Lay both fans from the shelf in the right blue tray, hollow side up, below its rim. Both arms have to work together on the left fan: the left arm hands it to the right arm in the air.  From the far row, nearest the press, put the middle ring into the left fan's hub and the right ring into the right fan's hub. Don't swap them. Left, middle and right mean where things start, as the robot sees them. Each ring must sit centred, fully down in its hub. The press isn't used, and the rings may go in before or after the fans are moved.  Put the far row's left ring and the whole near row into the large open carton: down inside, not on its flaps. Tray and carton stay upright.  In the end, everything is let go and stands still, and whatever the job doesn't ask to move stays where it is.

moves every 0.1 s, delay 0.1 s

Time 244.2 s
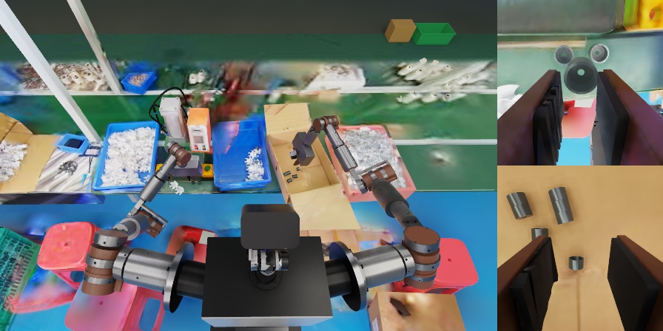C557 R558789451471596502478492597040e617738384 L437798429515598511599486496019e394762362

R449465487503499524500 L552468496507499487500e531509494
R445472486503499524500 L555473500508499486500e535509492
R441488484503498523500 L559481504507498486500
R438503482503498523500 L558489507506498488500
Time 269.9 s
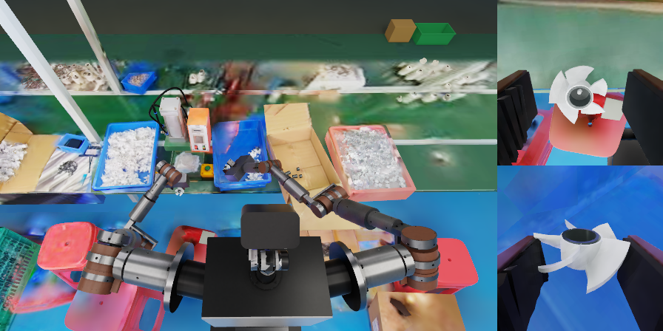C557 R475807449439568541556500583041e573744364 L414810422500598521600500501050e382772344

R500500500500501500511 L499510494
L499512496
L500512499
R506487496 L500509499
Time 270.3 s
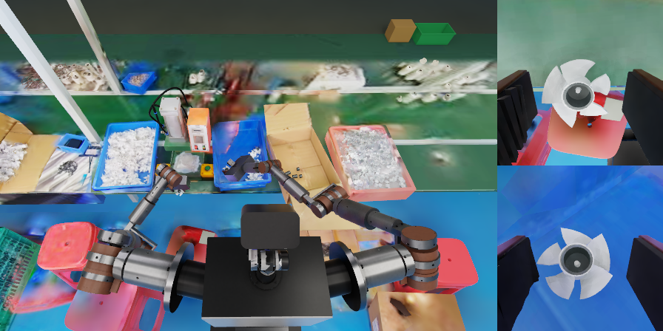C557 R475808449440568541557500582052e575746364 L414814420500598521600500501050e381773342

R513474493 L500507499
R530471490e542527501 L500504500
R543467489e553527503
R551472489 L500500500500500500485
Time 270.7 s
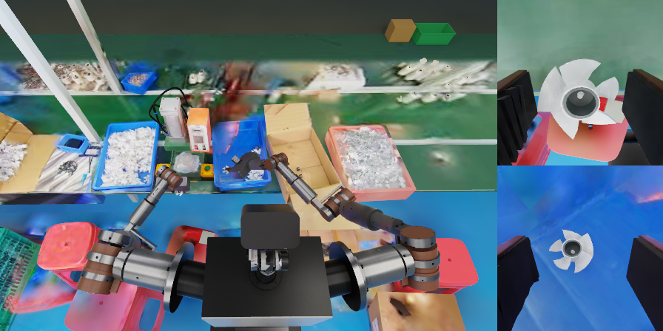C557 R487793446440568542557500582052e588754364 L414816420500598521600500502050e381773341

R552471491 L500500500500500500485
R553472490501500501500 L505485498500499500494
R552471489 L509471496500498500495
R554474489 L520459492501496500495e526500513
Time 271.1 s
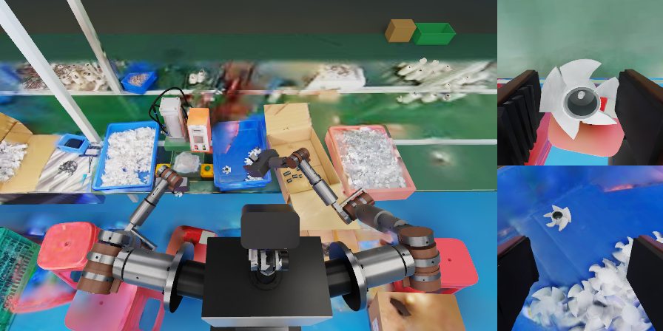C557 R509781440439567542556500583052e608761364 L415812418499598520600501503041e385773343

R551471490 L527452488501494500505e537500517
R538480497 L535452490500494499500
R522490504 L540454493500494499500
R507497506 L549464497501493499500
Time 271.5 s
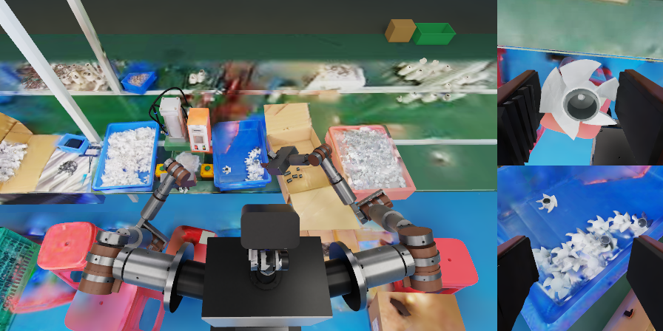C557 R525773438439567542556500583052e620762365 L429792413496598519599501513041e400771351

R495503507 L555473504501493499500
R493504505e490502498 L560485508500494499500
R494503503e492502497 L560493512500494500500
R496502502 L560498514500494500500
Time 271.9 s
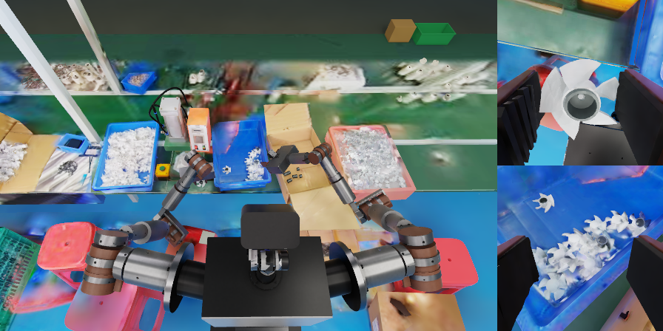C557 R523774440439567542556500583052e620762365 L453784416494598519597501524041e420764360

L558504515500494500500
L552513521500494500500e525478515
L546521526500493500500e518476518
L532531531500494501500
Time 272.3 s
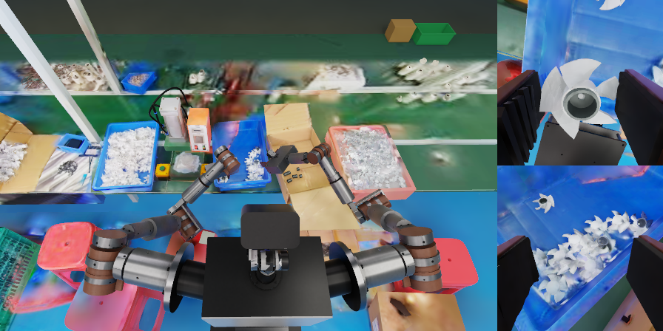C557 R523775440439568542556500583052e619762365 L476790426493598519594500534041e433757364

L522539532500494501500
L513535522500496501500
L506530510e496493509
L502516504e493496507
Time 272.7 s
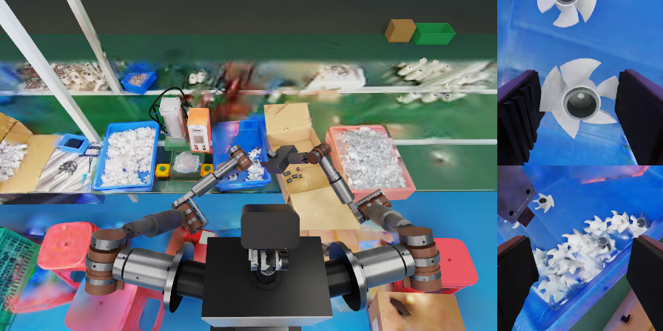C557 R523775440439568542557500583052e619762365 L485805436492598519592500539041e437751368

L499502501
hold
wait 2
L500504500
L500508500
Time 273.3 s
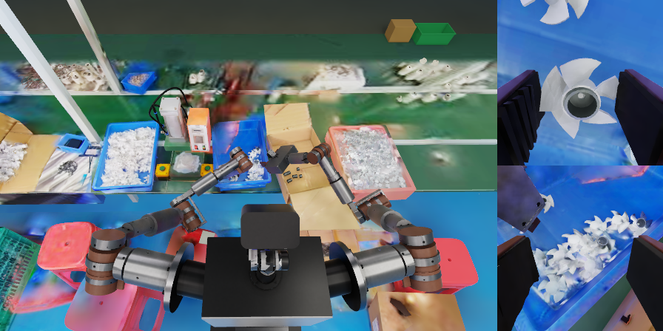C557 R523775440439568542557500583052e619762365 L484806436491598519592501539041e436750370

L500508500
L500506500e491496507
L500505500e489495509
L498503501
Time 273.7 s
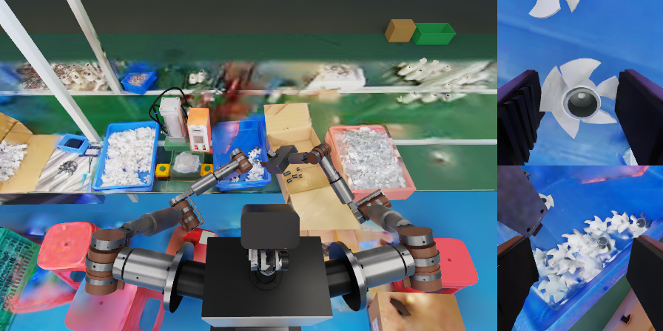C557 R523775440439568542557500582052e619762365 L484810436491598519592501539041e435750370

L499501500500499500514
L500500500500499500510
Le493495507
Le491494508
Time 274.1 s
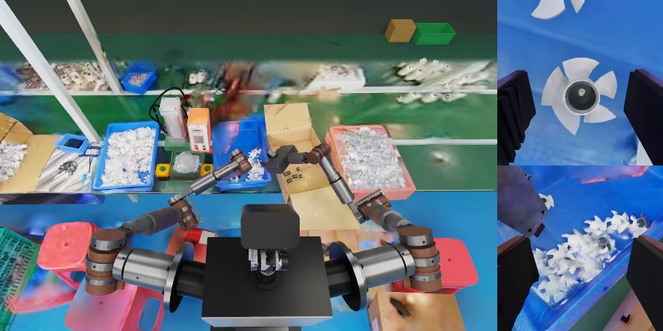C557 R523775440439568542557500582052e619762365 L484810436492598518592500540051e433749372

L499484500
L501468498
L505456489
L510448481
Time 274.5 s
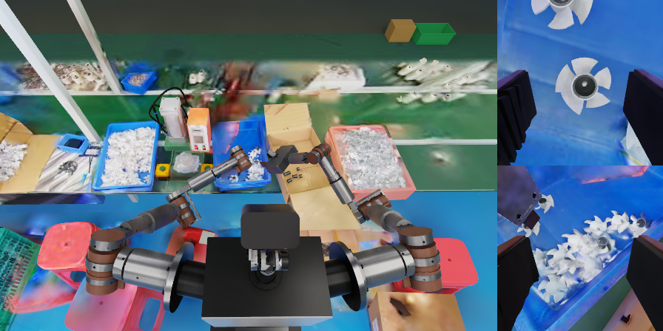C557 R523775440439568542557500582052e619762365 L483798434490598519592502540051e433746374

L509458483
L508469487e499486510
L505484492e495490509
L502498497
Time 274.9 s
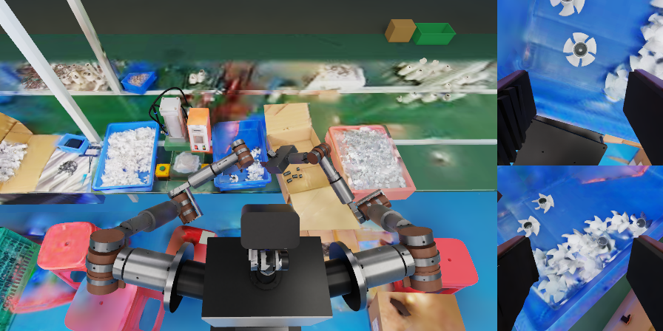C557 R523775440439568542557500582052e619762365 L488783429492598519592500539051e434743376

hold
hold
L500501498
hold
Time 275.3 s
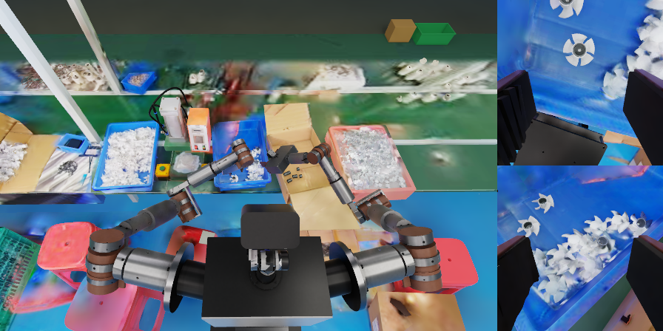C557 R523775440439568542557500582052e619762365 L487783429491598519592500540051e434742377

hold
hold
hold
hold
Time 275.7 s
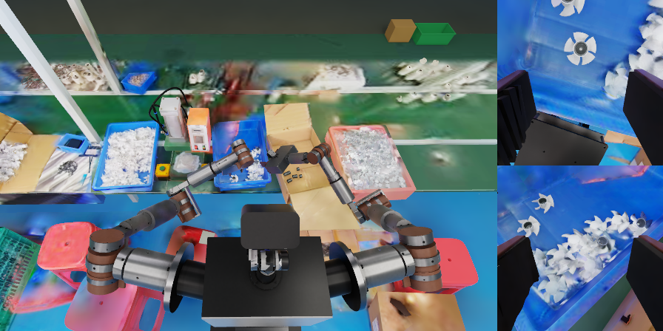C557 R523775440439568542557500582052e619762365 L487783428491598519592501540051e433742377

hold
hold
hold
hold
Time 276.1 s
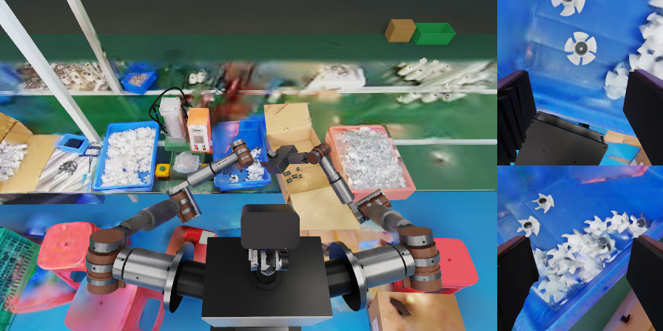C557 R523775440439568542557500582052e619762365 L487783428491598519592501540051e433742377

hold
hold
hold
hold
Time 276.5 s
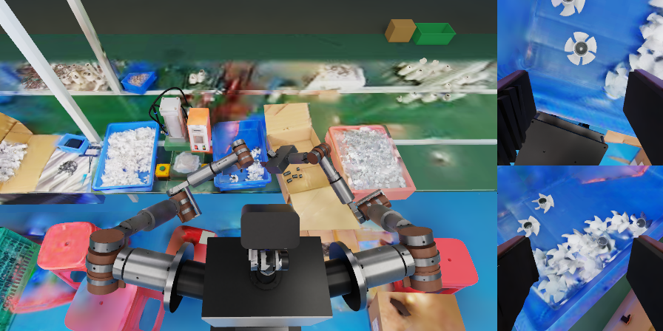C557 R523775440439568542557500582052e619762365 L487783428491598519592501540051e433742377

hold
hold
hold
hold
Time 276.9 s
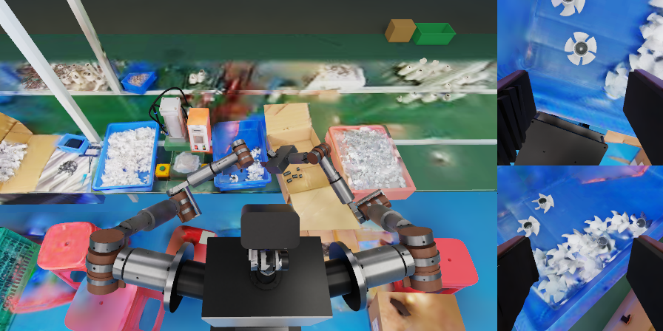C557 R523775440439568542557500582052e619762365 L487783428491598519592501540051e433742377

done
